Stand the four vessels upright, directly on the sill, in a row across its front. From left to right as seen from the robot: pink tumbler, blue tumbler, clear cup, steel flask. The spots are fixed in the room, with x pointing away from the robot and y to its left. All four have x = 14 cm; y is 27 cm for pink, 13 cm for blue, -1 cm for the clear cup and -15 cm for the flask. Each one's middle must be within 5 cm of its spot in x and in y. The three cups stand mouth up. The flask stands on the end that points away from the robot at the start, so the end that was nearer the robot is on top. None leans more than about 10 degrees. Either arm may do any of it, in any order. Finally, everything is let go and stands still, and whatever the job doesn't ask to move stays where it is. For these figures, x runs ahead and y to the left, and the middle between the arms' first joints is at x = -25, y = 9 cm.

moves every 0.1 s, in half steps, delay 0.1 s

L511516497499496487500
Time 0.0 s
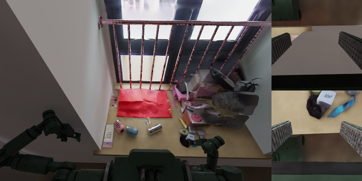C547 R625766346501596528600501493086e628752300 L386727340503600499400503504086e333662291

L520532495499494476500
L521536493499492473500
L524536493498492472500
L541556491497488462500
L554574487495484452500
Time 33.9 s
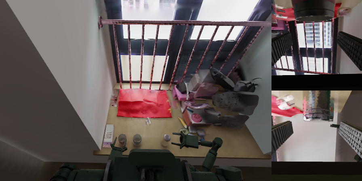C547 R579778366408526529470500405084e610759287 L467781367522513597403497523083e384753250

L496494493
L499498499
hold
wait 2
R496490504504496496500
R491482508509492489500
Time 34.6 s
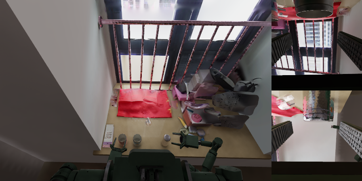C547 R578777366408527528471502404084e610758289 L467780366522513597403497523083e384752247

R487472512515486483500
R483464517519482479500
R475456526526476469500
R468452533531468462500
R461456537533466460500
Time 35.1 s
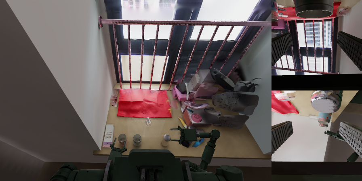C547 R572768371412545516495526404084e611754300 L467780367522513597403497523083e384752247

R460462539536468460500
R458474540535468461500
R457482542533466460500
R457490542533466460500
R455498543533466460500
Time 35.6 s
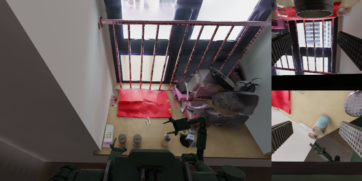C547 R561762382432572511540549422084e609745316 L467780367522513597403497523083e384752247

R455508543532468461500
R455514543535468461500
R457522542533466460500
R458530543533466460500
R459536544533466460500
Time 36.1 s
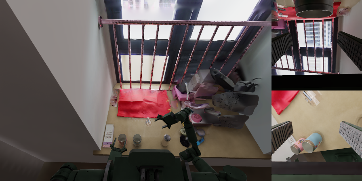C547 R549768394459589520578546458084e604737324 L467780366522513597403497523083e384752247

R459544544533466460500
R462550542532468461500
R467558540533468460500
R471564539533466460500
R475570538531468460500
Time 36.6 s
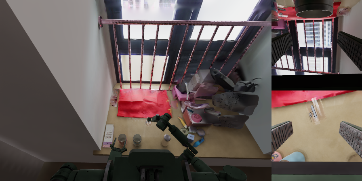C547 R540783407484590541598518499084e599736324 L467780366522513597403497523083e384752247

R479568534528472465500
R485564528525474468500
R491552522520480475500
R494536514513486485500
R497530511509490486500
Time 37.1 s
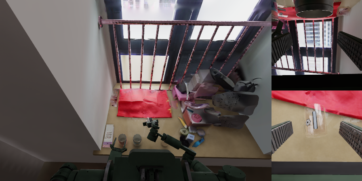C547 R536797415496581558597490521084e597738321 L467780366522513597403497523083e384752247

R498526510507492487500
R498512504506496494500
hold
hold
hold
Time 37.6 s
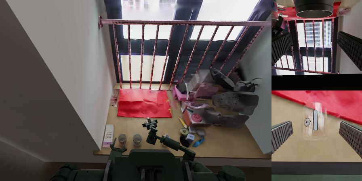C547 R536800417498579561596484524084e595738320 L467780366522513597403497523083e384752247

hold
R498510504
R497518508
R497534520
R497548531
R501544533
R499538531
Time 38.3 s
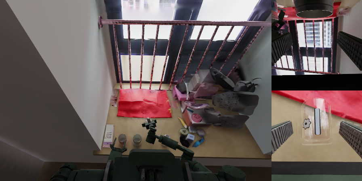C547 R535810423498579561596484524084e592737320 L467780366522513597403497523083e384752247

R501530524
R500520517
R500514511
R501508507
R500502503500500500495
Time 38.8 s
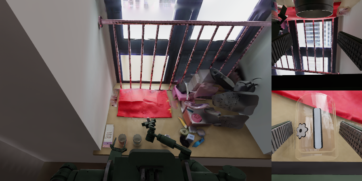C547 R535816427498579561596484524084e587734321 L467780366522513597403497523083e384752247

R499500501500500500495
R500500500500500500495
R500500500500500500491
R500500500500500500491
R500500500500500500491
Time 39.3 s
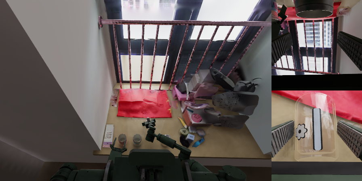C547 R535816427498579561596484524069e587734321 L467780366522513597403497523083e384752247

R500500500500500500491
R500500500500500500495
R500500500500500500495
R500500500500500500495
R500500500500500500505
